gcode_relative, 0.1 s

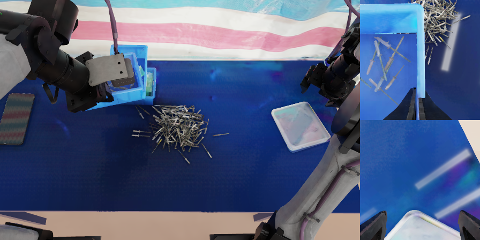R 393 -444 36, 8 -6 -100, -58 -81 0, 68. L 299 101 180, 13 -42 -90, -97 -25 -2, 2. Camera 3 -16 690, 43 -6 -90, -2 -100 6

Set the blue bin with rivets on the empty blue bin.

T1 G91 G1 X0.0 Y0.0 Z0.0 A0.0 B0.0 C0.0 S68.4
T2 G91 G1 X13.4 Y-3.7 Z0.8 A-0.1 B0.3 C-2.0 S0.0
